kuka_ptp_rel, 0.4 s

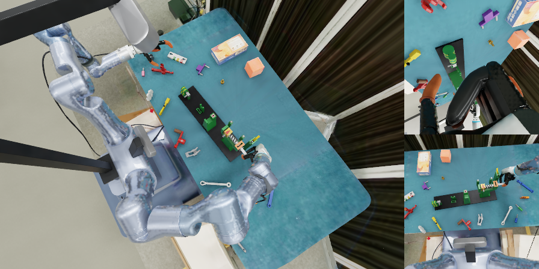R joints 84 -53 -6 -76 155 23 -177, 422 -211 157, -46 65 -60, 84 10 -53, 19, tips -35 95 111, -58 113 138, -43 77 79, -57 76 66, -73 78 56. L joints -5 -63 -4 -100 85 86 1, 331 386 200, 46 -63 -63, 87 16 47, 101, tips 20 67 139, 30 160 140, 30 83 80, 44 81 69, 59 84 56. Camera 197 -224 1051, 12 20 -97, 87 -50 0

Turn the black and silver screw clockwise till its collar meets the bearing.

R: PTP_REL {A1 -2.47, A2 4.00, A3 -0.58, A4 -11.41, A5 -1.80, A6 -15.35, A7 -1.02}
R: GRIP(25.0)
L: GRIP(101.0)
